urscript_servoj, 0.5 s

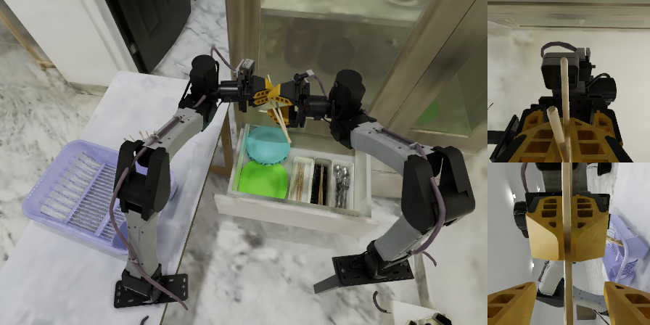R joints 13 97 63 32 -65 89, 385 -61 282, 19 98 -1, -3 -1 -100, 57. L joints -25 125 100 24 70 -91, 430 -64 280, -9 -100 -1, 3 -1 100, 3. Camera -87 43 860, 47 -2 -88, -9 -100 -2
servoj([0.2285, 1.7016, 1.0989, 0.5508, -1.1379, 1.5512]) # right
rq_move(100) # right
servoj([-0.4446, 2.1800, 1.7522, 0.4180, 1.2303, -1.5912]) # left
rq_move(247) # left

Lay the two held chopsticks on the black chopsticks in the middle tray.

servoj([0.2282, 1.6961, 1.0994, 0.5536, -1.1391, 1.5467]) # right
rq_move(178) # right
rq_move(255) # left
